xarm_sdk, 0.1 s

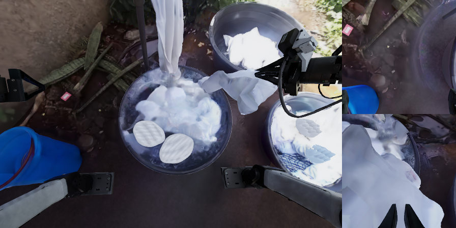R 312 -277 420, 45 59 -67, 84 -52 11, 9. L 274 373 434, 46 -1 -89, -1 -100 1, 98. Camera 90 -3 735, 32 -3 -95, -4 -100 2
right.set_servo_cartesian([312.0, -277.1, 419.7, 170.9, -47.0, 64.8])
right.set_gripper_position(79)
left.set_servo_cartesian([273.5, 373.0, 434.0, 179.6, -27.1, -0.6])
left.set_gripper_position(850)

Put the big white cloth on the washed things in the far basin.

right.set_servo_cartesian([331.4, -307.8, 440.2, 170.4, -48.7, 56.8])
right.set_gripper_position(0)
left.set_servo_cartesian([273.6, 373.0, 434.2, 179.6, -27.2, -0.6])
